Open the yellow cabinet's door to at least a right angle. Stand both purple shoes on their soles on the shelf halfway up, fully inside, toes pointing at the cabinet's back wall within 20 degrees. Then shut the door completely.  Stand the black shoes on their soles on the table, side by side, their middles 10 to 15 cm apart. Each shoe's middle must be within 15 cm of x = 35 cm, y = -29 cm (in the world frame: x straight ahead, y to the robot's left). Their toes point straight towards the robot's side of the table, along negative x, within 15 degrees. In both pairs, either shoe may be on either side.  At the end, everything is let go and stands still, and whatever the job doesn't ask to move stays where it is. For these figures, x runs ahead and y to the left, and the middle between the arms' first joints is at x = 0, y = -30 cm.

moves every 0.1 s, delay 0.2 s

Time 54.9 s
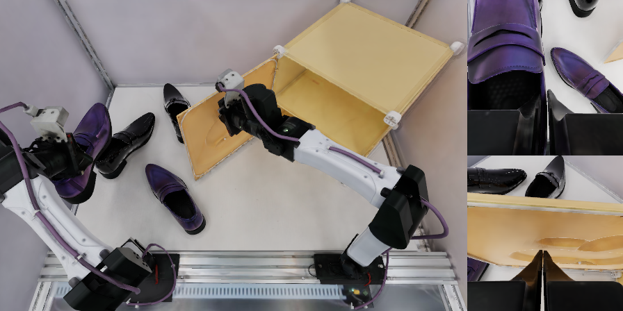C559 R481649374436533569572496569000 L401648338511561578599491493005

R486489523504501504500
R489490517503500503500
R490491515502500503500
R491492514502500502500
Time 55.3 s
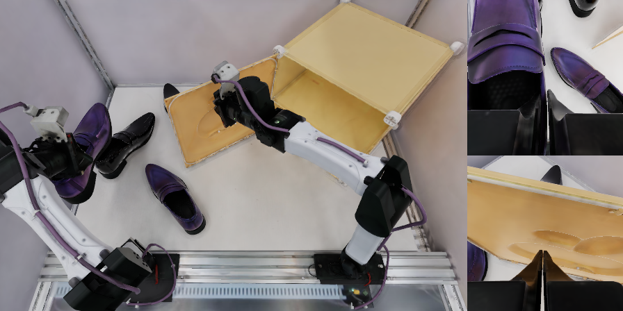C559 R478649381435531570572497569000 L401648338511561578599491493005

R492493515
R491494514
R493495512
R494497510500501500500
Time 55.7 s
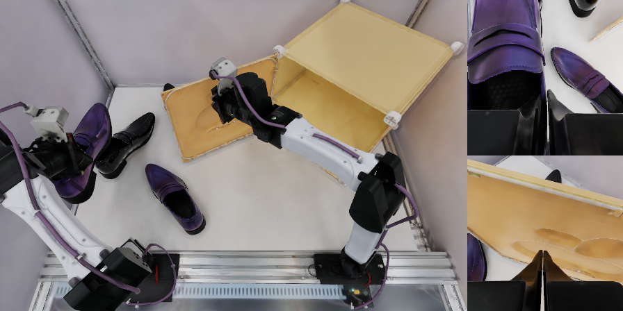C559 R477649383434530569572497569000 L401648338511561578599491493005

R494500507
R495499506
R496501505
R496500505
